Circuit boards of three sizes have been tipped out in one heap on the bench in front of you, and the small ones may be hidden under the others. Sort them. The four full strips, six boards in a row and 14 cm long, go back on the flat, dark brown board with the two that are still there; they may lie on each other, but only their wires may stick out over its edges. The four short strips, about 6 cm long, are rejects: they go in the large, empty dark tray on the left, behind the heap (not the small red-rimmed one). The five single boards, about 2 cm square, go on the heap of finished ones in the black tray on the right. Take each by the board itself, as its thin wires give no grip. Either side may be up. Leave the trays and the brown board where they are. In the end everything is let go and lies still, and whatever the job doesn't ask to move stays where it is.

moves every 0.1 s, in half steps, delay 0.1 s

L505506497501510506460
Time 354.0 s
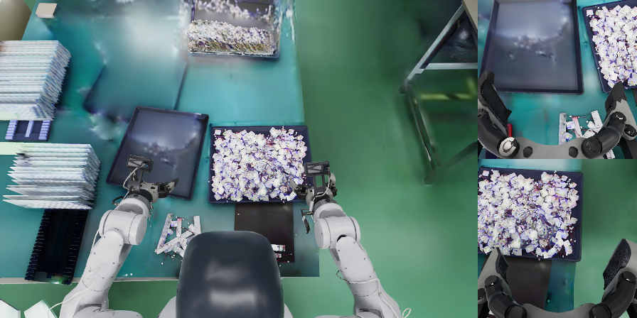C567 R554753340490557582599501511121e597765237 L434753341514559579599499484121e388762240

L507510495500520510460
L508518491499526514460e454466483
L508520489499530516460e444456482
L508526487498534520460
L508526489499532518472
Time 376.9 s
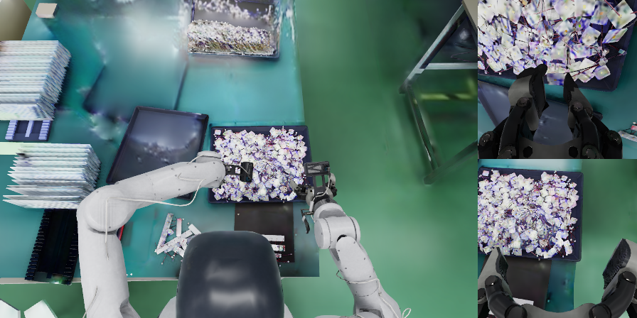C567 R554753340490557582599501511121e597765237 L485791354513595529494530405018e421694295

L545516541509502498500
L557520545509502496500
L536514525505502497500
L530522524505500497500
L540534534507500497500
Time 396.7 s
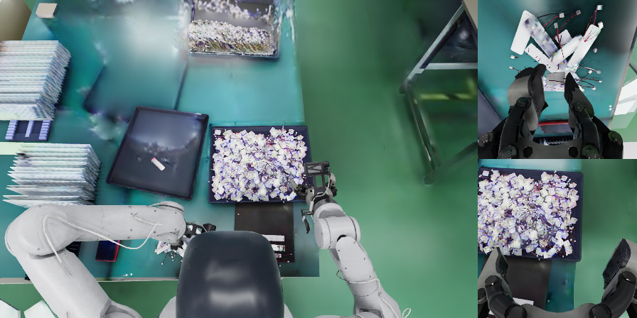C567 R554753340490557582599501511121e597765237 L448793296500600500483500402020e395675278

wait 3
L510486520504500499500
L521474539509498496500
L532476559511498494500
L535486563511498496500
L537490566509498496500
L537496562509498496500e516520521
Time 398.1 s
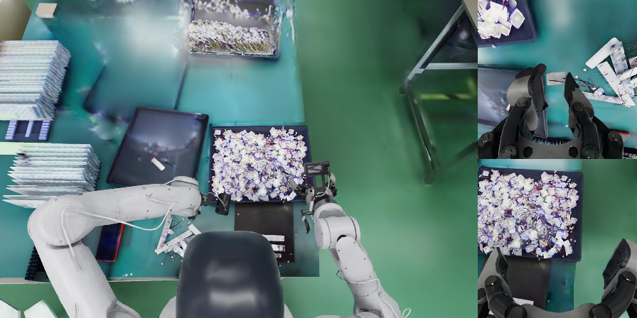C567 R554753340490557582599501511121e597765237 L464788326506598517486518403020e404679285

L537506564509498496500
L537508564509498496500e522534522
L537508562509500496500e521536520
L538512560509498494500
L538512560509498494500
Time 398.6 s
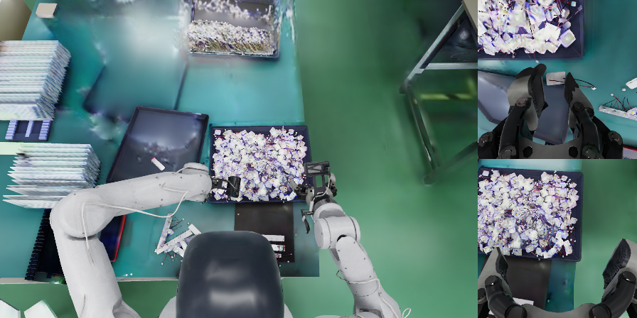C567 R554753340490557582599501511121e597765237 L472789341509596525488526404020e410685290

L535514561509498496500
L535518561509498496500
L536522560509500496500
L536524558509500496500
L535532555507498495500e536554515
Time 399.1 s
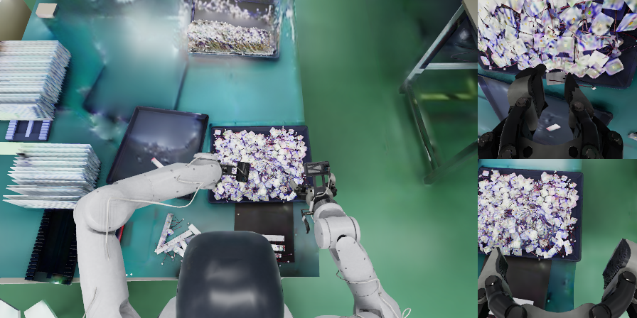C567 R554753340490557582599501511121e597765237 L481792358513593534491535407020e419692294

L531540553507498497500e536562513
L521532530
L514526511
L509526508
L504520503500500498514
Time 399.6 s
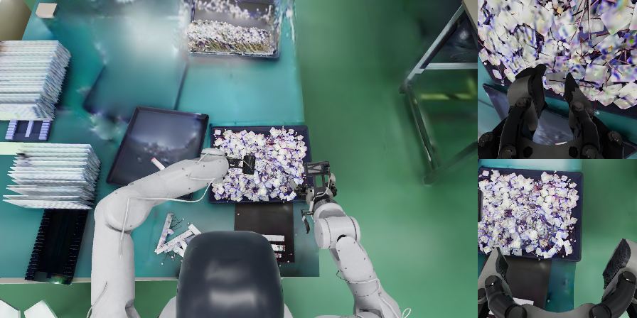C567 R554753340490557582599501511121e597765237 L486798367514591538493539408020e426701296

L500510498498500500508
L500504500
hold
L500504498
L501504496
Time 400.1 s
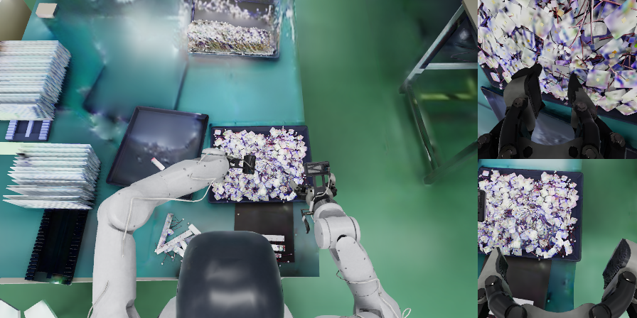C567 R554753340490557582599501511121e597765237 L486800368514591538493539408029e427702296

L501482496
L500458498
L490424486
L477406469
L484436479
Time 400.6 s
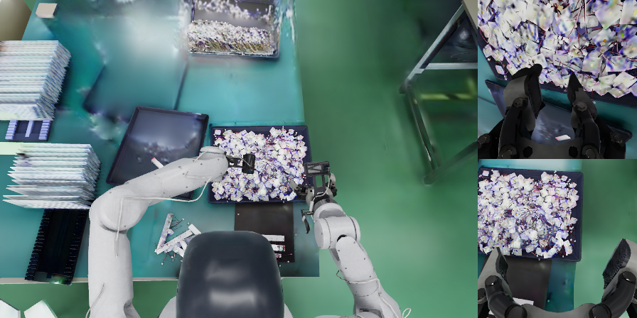C567 R554753340490557582599501511121e597765237 L484789363514592537493538408029e423697296

L496474497e480494496
Le492508501
hold
hold
hold
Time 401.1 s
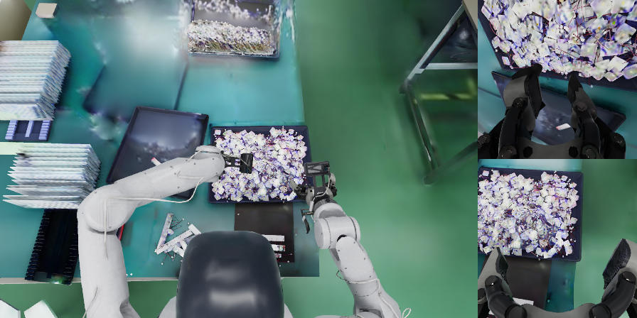C567 R554753340490557582599501511121e597765237 L483785362514592537493539408029e417693294

L491502472498506502500
L482504446493512505500
L476504432493512507500
L474504434493510507500
L474504432493512507500
L480502454495508505500e467500490
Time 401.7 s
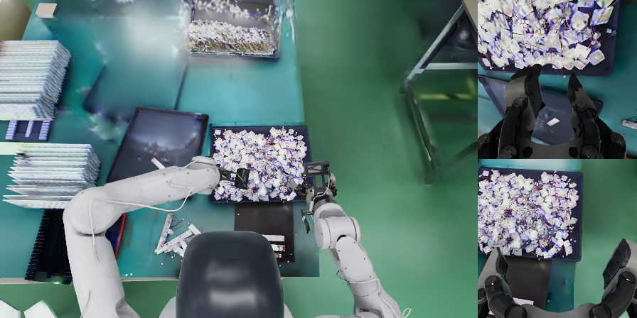C567 R554753340490557582599501511121e597765237 L478787346513595530482532407029e411690292

L482502452495508503500e467504490
L481506439493510503500
L477508429493512507500
L482502454495508505500
L482502452495508503500
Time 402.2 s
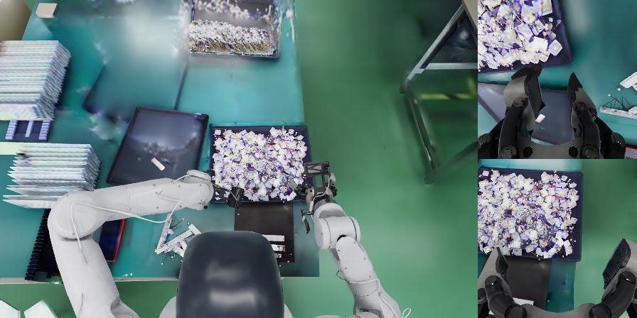C567 R554753340490557582599501511121e597765237 L474789333512596524474526407029e404689289

L476504443495510505500
L474508432493512507500e468506486
L482504454495508505500e476510489
L485506450493508503500
L481508439493510505500
